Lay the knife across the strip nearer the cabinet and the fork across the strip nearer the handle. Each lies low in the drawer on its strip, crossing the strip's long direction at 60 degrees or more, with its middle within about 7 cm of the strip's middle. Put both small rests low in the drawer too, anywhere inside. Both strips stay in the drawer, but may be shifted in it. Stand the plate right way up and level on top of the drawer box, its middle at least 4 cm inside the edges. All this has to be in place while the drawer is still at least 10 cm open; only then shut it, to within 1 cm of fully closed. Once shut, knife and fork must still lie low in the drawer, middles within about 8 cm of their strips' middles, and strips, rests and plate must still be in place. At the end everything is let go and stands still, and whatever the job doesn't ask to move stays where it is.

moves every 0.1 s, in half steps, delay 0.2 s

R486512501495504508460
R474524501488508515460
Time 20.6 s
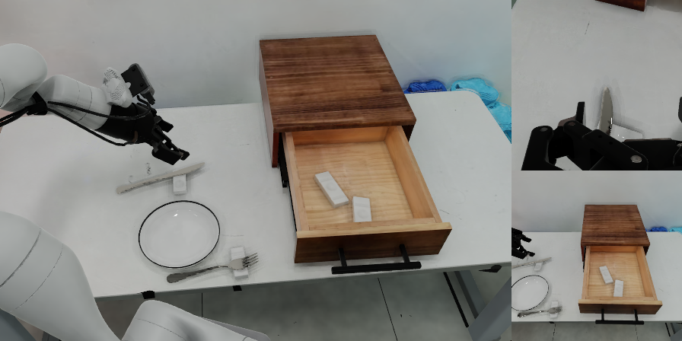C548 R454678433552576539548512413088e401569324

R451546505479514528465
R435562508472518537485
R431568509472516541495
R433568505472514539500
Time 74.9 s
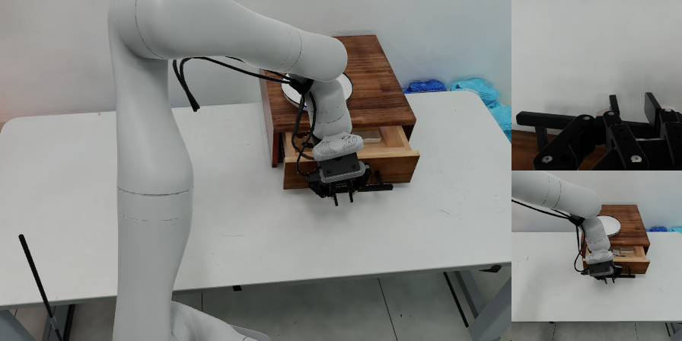C548 R545700412525597501404525492031e469564368

R496502560
R497502546
R496500536
R497500534
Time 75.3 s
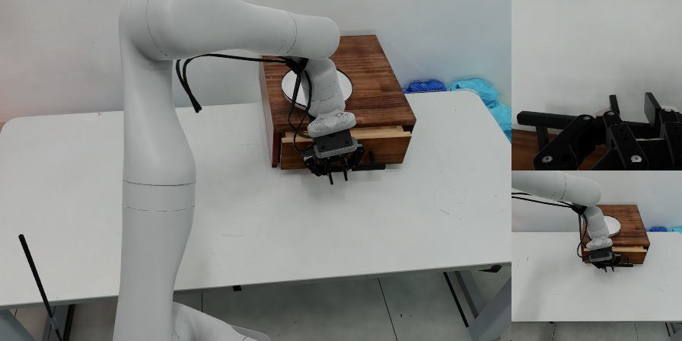C548 R544700427526597501404526492031e469570376

R497500534
R497500532
R498500520
R499500510
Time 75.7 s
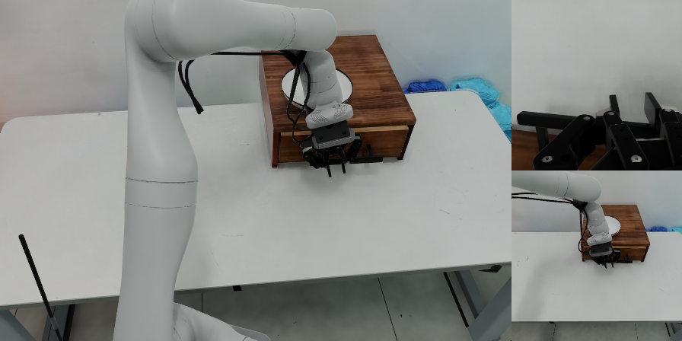C548 R544700433526597501404526492031e470573379

hold
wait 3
R502498482
R502498460
R496472437500502500540
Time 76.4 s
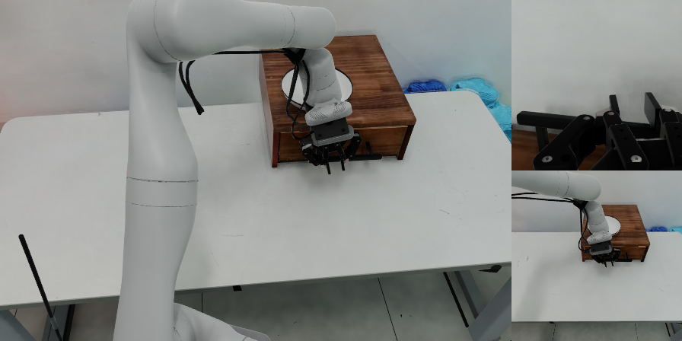C548 R544700434526597502404526491031e470573379

R493448429500502500540
R490422441502500500536
R484410454502500500517
R489426471502502500507
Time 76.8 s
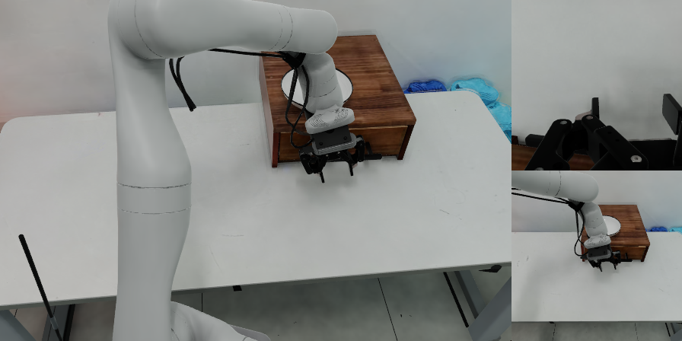C548 R542692421525597502404525491073e466566370

R492448481
R497474490
R500490496
R502498496
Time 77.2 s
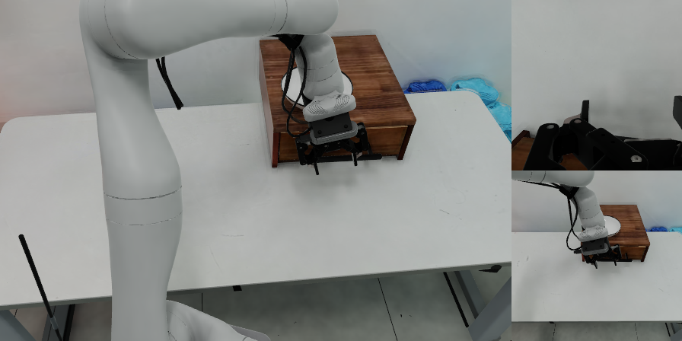C548 R540681417525597502404525492080e463561363

R500500496
R500500496
hold
hold
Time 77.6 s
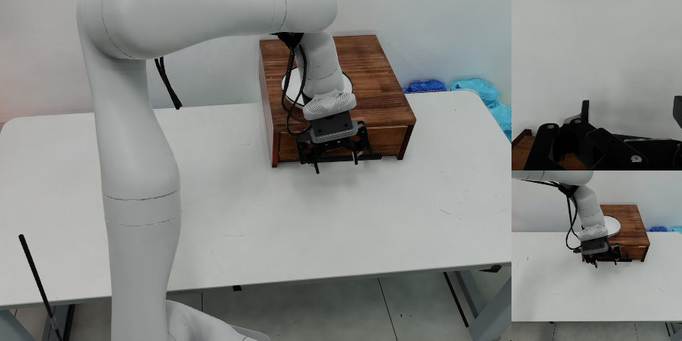C548 R540680417525597502404525492080e463560362

hold
hold
hold
hold
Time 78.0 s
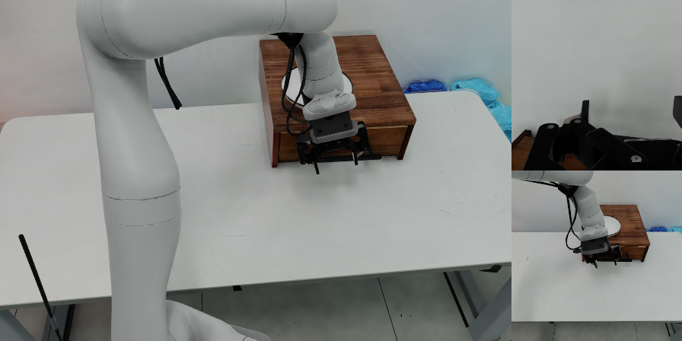C548 R540680417525597502404525492080e463560362

hold
hold
hold
hold
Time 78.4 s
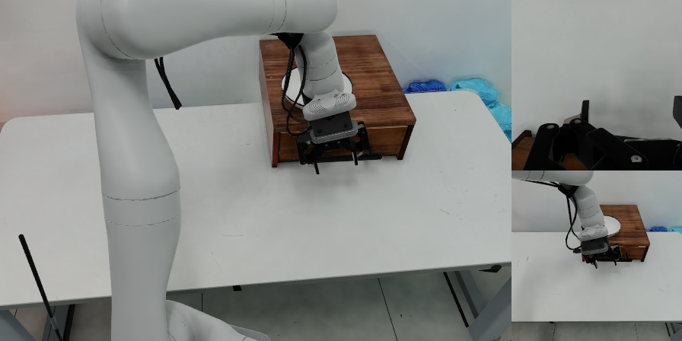C548 R540680417525597502404525492080e463560362

done
